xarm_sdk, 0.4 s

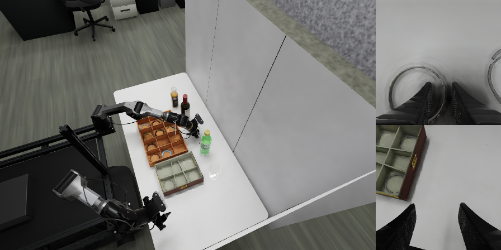R 213 -376 206, 58 16 -79, 26 -97 -1, 50. L 547 45 13, 45 4 -89, 8 -100 -1, 24. Camera 246 -579 1133, 20 52 -83, 93 -36 0
right.set_servo_cartesian([213.3, -376.4, 205.9, -179.5, -37.4, 14.9])
right.set_gripper_position(427)
left.set_servo_cartesian([547.1, 45.1, 12.8, -179.5, -26.9, 4.4])
left.set_gripper_position(202)

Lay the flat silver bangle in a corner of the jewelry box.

right.set_servo_cartesian([213.2, -376.5, 205.8, -179.6, -37.3, 14.9])
right.set_gripper_position(430)
left.set_servo_cartesian([545.3, 43.7, 5.1, -179.2, -26.2, 3.7])
left.set_gripper_position(93)
